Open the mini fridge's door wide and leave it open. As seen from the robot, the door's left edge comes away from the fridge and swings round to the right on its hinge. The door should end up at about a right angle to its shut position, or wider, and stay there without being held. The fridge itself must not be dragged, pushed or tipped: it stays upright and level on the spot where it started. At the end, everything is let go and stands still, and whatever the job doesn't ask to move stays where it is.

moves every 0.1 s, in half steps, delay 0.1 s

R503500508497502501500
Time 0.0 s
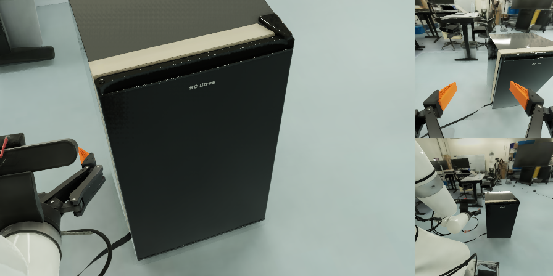C550 R426672385477535591597500525135

R517504528492508503500
R538504557487518506500
R557508581481528510500
R567510598475534516500
R578512611471538521500
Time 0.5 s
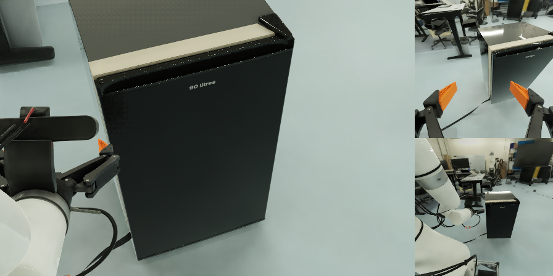C550 R435675396488546588599508509135

R588512619469544527500
R592518618467546530500
R588520617468548535500
R583520613469548542500
R575518608470546544500
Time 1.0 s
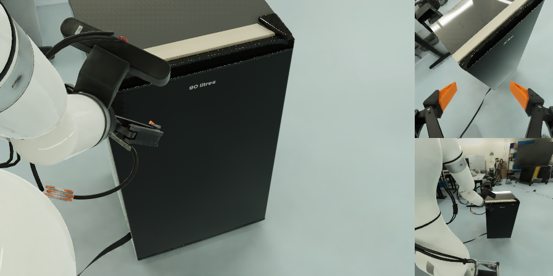C550 R457682422504570571588531464135

R569518601472544545500
R557512597477540545500
R550508588479536543500
R542502580484532543500
R535498571488526538500
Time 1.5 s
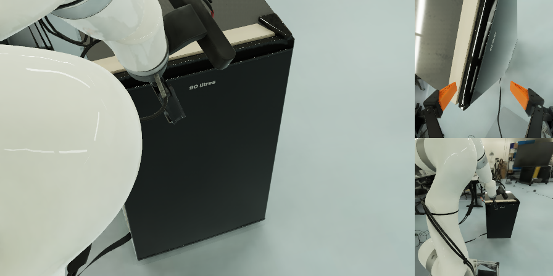C550 R471687443494586551551547428135

R530496556491518531500
R522494543494514521500
R515496527498508512500
R506498513498504506500
R503500503
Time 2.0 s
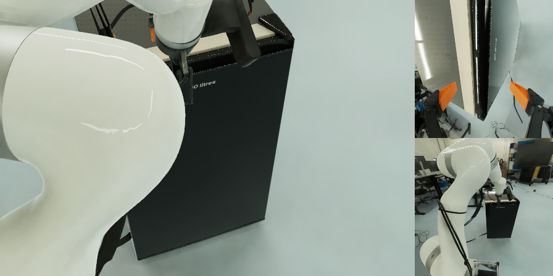C550 R475686454482587547531550419135

hold
hold
hold
R502504501500500500470
R502508501500500500470
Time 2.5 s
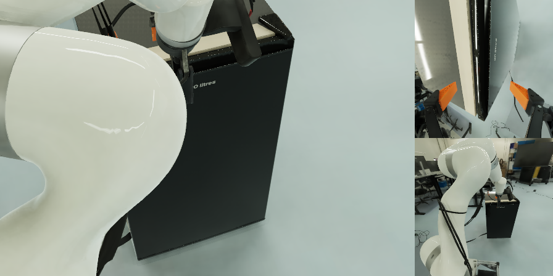C550 R476686454482587547530550419131

R501510503500500500478
R502508501500500500460
R502504501500500500460
R502500501500500500460
R502500501500500500465
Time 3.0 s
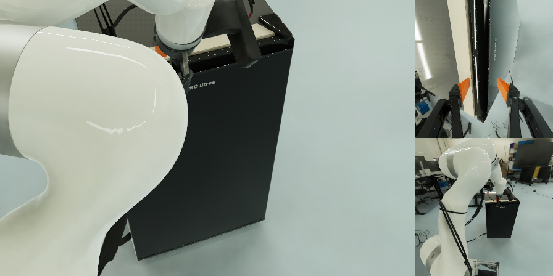C550 R476687454482587546531550419071

R502500501500500500477
R502500501500500500489
hold
hold
hold
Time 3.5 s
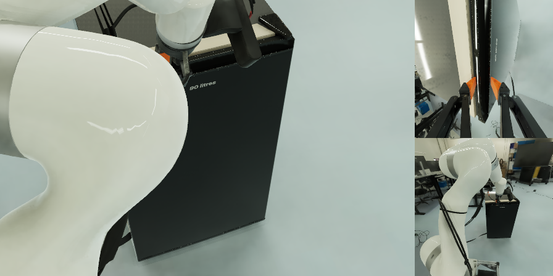C550 R476687454482587546531550419043

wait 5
R504500491498498499500
R506500483496494499500
R511498470493488497500
R517496461489484494500
R527494452486480492500
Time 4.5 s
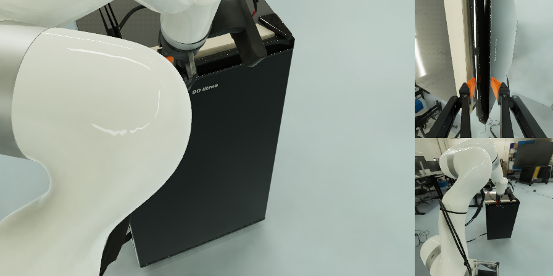C550 R478688449481589541537545419043

R531492447484478492500
R537490448485478490500
R539490448486476491500
R543490450488476491500
R544490452489476489500
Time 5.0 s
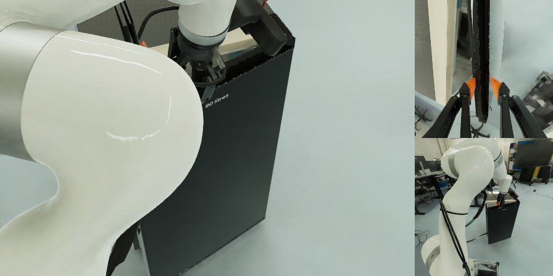C550 R486688435482595524557530424042

R547490456489476489500
R548490458489476489500
R552492460491476490500
R552494460491476490500
R555496463493476489500
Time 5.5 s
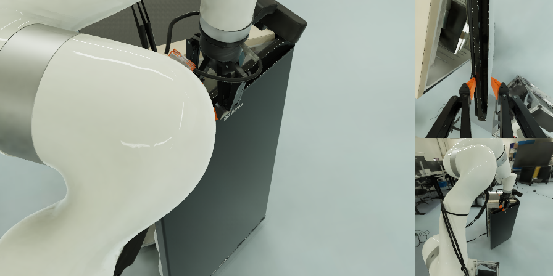C550 R499686423487599510576516437042

R554496465493476489500
R556496466493476489500
R559494469495476492500
R559494473497476492500
R562494477497476490500
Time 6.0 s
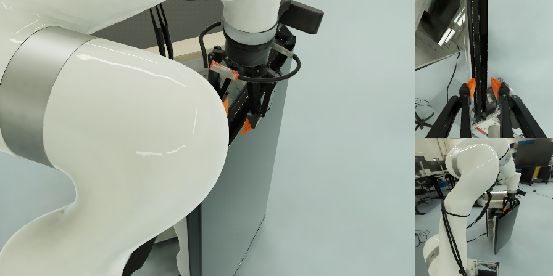C550 R513686414495600502589506455042

R562496478497476490500
R563496481497476492500
R566498484498476493500
R567498487498476493500
R568498490500476494500
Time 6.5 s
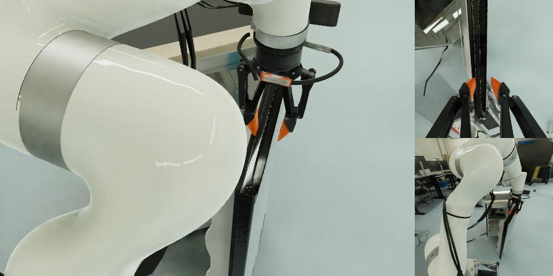C550 R530685408502600499597498477042

R567498493500476494500
R567498498500476494500
R566498500500476496500
R569498505501476496500
R570496507501476496500
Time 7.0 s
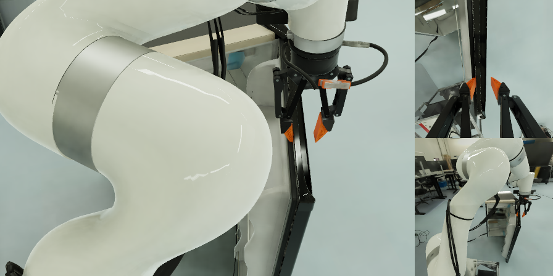C550 R547685406507600500600493500042

R569496511501478496500
R568496513501478496500
R568498517501476496500
R569498520501476496500
R569498522502476494500
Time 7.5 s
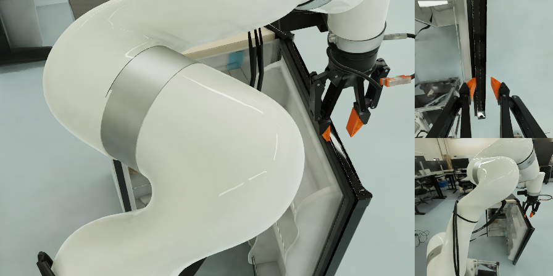C550 R564685409510600502597490522042

R565496525502476494500
R558496526503478497500
R550496525503482497500
R541496522503486497500
R523496513501492498500
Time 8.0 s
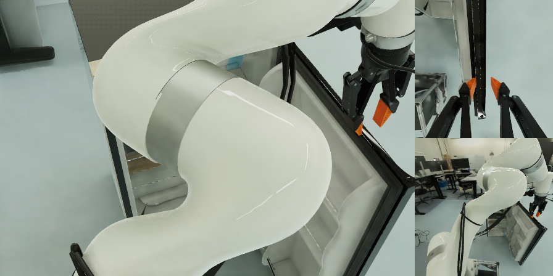C550 R578685414512599505590487541042

R519496512501494498500
R518498513501492498500
R518498513503492499500
R515498512503494499500
R514496509
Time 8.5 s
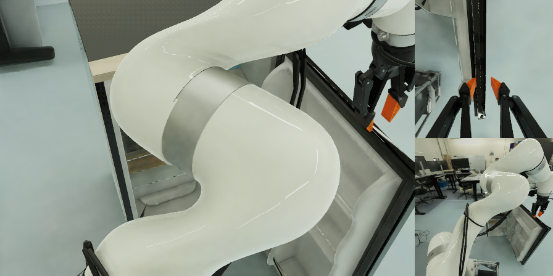C550 R583685416513599507587486547042

R512498509501496498500
R510498508
R510498508500496500500
R510498508500496500500
R508498507
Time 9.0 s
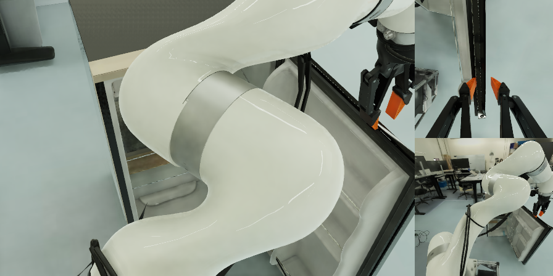C550 R585685418513599507585485550042

R503498503
hold
hold
R499496502
R499496502
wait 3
R499490502502498501526
R499482502502498501526
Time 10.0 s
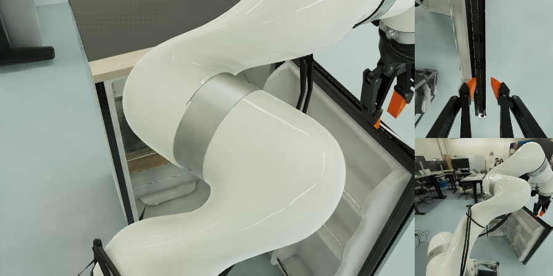C550 R586685418513599507585485550046

R501462498501500498540
R499446497501500498531
R495428496501500498540
R490424492500500500534
R485428488500500500536
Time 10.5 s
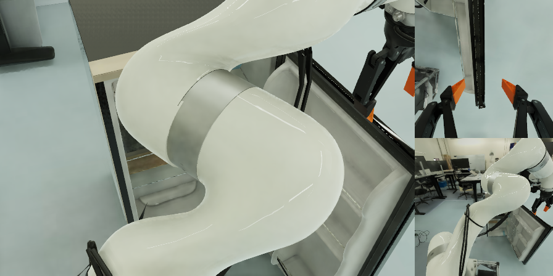C550 R585674417513599507585485551107

R484434485503500499522
R488462491503500499511
R494488498
R496506499
R497504501
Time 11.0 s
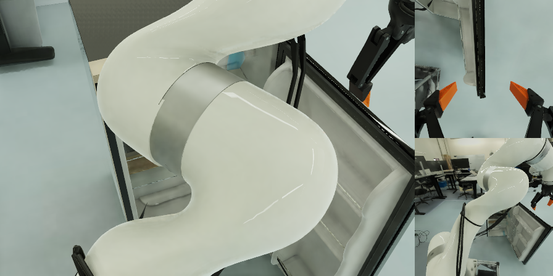C550 R583663415514599509585484550135

R497504501
R497504501
R497504501
hold
hold
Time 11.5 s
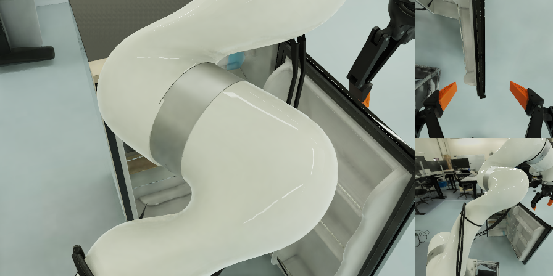C550 R583663415514599508585484550135

hold
hold
hold
hold
hold
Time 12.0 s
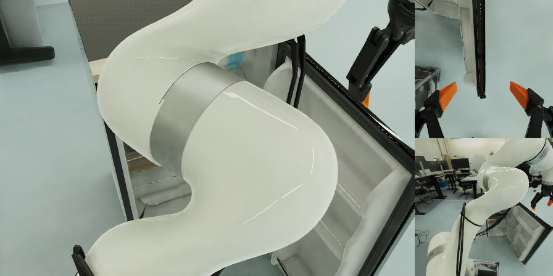C550 R583663415514599508585484550135

hold
hold
hold
hold
hold
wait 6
done
